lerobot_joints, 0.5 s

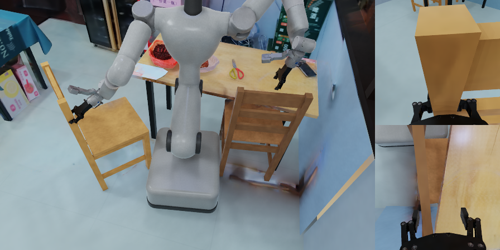R joints 130 37 87 -126 -12 -23 -66, -22 -456 208, 16 18 -97, 99 -1 17, 70. L joints 68 13 -26 -96 -85 -41 61, -247 608 25, -54 71 -46, 79 61 0, 35. Camera -1170 -72 1073, 67 4 -74, 10 -99 3
{"right_j1.pos": 129.6, "right_j2.pos": 37.1, "right_j3.pos": 87.0, "right_j4.pos": -126.3, "right_j5.pos": -12.4, "right_j6.pos": -23.1, "right_j7.pos": -65.7, "right_grip.pos": 99, "left_j1.pos": 68.2, "left_j2.pos": 13.2, "left_j3.pos": -26.4, "left_j4.pos": -96.0, "left_j5.pos": -85.3, "left_j6.pos": -40.8, "left_j7.pos": 60.7, "left_grip.pos": 50}

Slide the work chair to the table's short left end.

{"right_j1.pos": 129.6, "right_j2.pos": 37.1, "right_j3.pos": 87.0, "right_j4.pos": -126.3, "right_j5.pos": -12.4, "right_j6.pos": -23.1, "right_j7.pos": -65.7, "right_grip.pos": 100, "left_j1.pos": 65.9, "left_j2.pos": 15.8, "left_j3.pos": -27.1, "left_j4.pos": -95.6, "left_j5.pos": -84.3, "left_j6.pos": -38.8, "left_j7.pos": 60.8, "left_grip.pos": 0}
